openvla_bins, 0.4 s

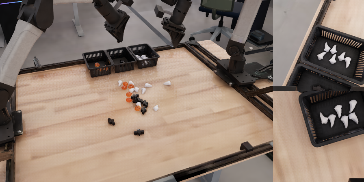R 177 -215 1139, -35 78 51, -5 -56 82, 28. L -79 -234 1135, 47 40 79, 65 44 -61, 18. Camera 595, 0 -82 -57

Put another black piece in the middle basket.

135 186 65 127 125 152 119 132 161 169 127 131 131 0
